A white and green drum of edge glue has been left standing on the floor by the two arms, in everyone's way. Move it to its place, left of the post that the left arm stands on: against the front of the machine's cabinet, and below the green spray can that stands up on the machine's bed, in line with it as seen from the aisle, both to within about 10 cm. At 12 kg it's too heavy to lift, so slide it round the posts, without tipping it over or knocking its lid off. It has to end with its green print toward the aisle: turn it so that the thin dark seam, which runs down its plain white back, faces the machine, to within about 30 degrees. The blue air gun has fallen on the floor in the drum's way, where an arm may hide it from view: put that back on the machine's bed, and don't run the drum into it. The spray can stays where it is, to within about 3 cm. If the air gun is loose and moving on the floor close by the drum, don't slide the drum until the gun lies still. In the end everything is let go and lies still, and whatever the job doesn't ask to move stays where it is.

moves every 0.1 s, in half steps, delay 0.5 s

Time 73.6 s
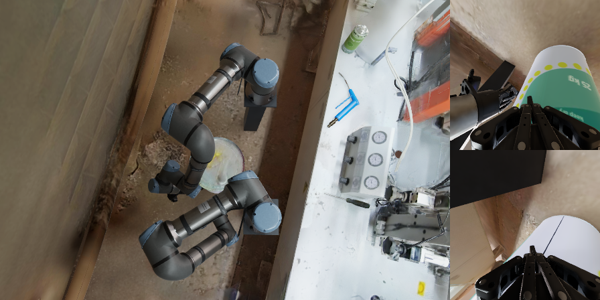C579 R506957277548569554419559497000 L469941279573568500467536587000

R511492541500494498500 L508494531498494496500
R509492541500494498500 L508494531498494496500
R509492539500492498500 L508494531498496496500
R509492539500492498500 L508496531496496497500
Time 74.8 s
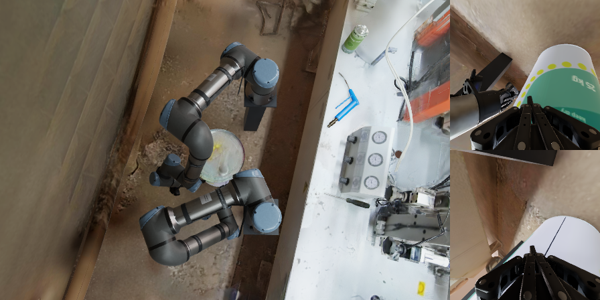C579 R510955289545570555421560490000 L472940289576565501464541584000

R503492538501494496500 L504494534496496497500
R503492538501494496500 L504494534496498497500
R501492538501496496500 L504496534494498497500
R499492536 L504496534494498497500
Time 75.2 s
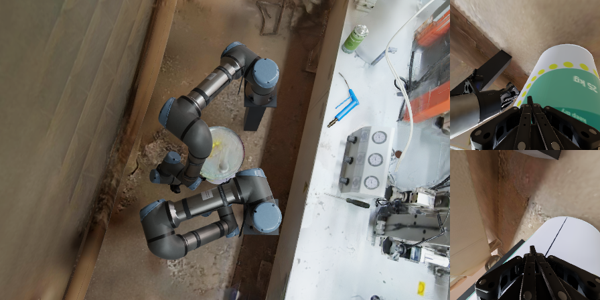C579 R510954293546569556422561488000 L472940292576564501463543582000

R499492536501496496500 L502496534494498497500
R497492537501496496500 L502496534494498497500
R497494537501494496500 L502496534494498497500
R497494537503494496500 L502496534492498497500
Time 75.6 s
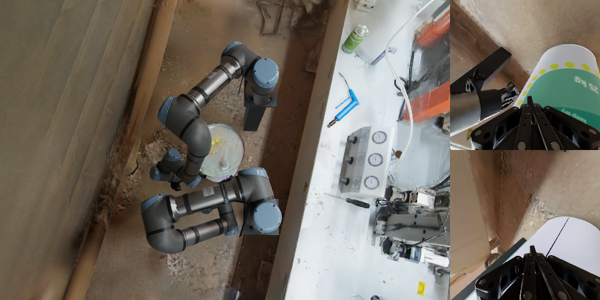C579 R511953298546568557423563486000 L473939296577563500463545581000

R494494535503494496500 L500496534492498497500
R494494535503496494500 L500496534492498497500
R494492535503496494500 L500496534492498497500
R492492535503496494500 L500496534492498497500
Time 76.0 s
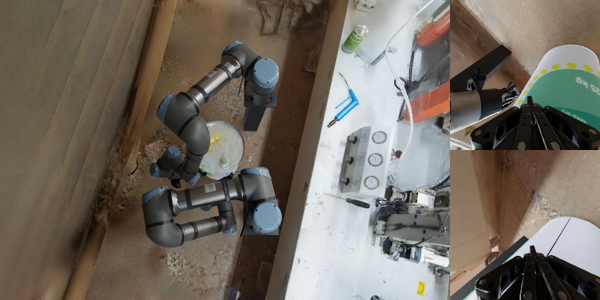C579 R512952302547568557425564485000 L473939299578562499463548579000

R492492535503496494500 L500496534492498497500
R492492535503496494500 L500496534492498497500
R492494535505496493500 L498496534490498497500
R490494536505496493500 L498496534490498497500
